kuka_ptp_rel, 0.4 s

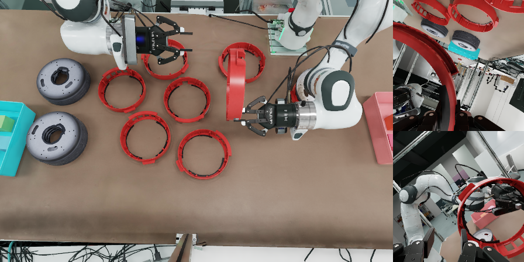R joints 43 -6 -6 -128 110 122 -89, 407 -3 486, -1 100 -3, 77 -2 -64, 41. L joints 26 26 -41 -110 -79 116 -75, 588 157 351, -2 -99 -15, 93 4 -37, 19. Camera 881 24 1056, -33 0 -95, -1 100 0

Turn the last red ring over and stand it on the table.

R: PTP_REL {A1 -0.10, A2 0.29, A3 -0.23, A4 0.19, A5 -0.16, A6 -0.66, A7 0.13}
R: GRIP(41.5)
L: PTP_REL {A1 -1.38, A2 1.71, A3 -1.14, A4 0.46, A5 -2.64, A6 0.53, A7 -0.47}
L: GRIP(0.0)
